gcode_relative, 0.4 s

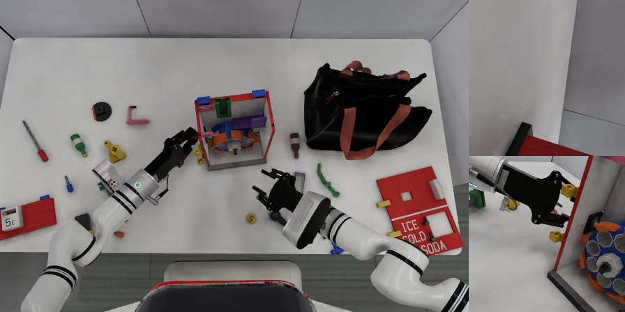R 287 -76 99, 52 62 -59, 84 -49 24, 35. L 394 92 99, 75 -62 -22, 31 4 95, 26. Camera 147 -11 866, 25 0 -97, -1 -100 0

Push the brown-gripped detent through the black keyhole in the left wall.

T1 G91 G1 X0.0 Y0.0 Z0.0 A0.0 B0.0 C0.0 S35.6
T2 G91 G1 X0.6 Y-1.5 Z0.1 A-0.1 B0.0 C0.2 S0.0
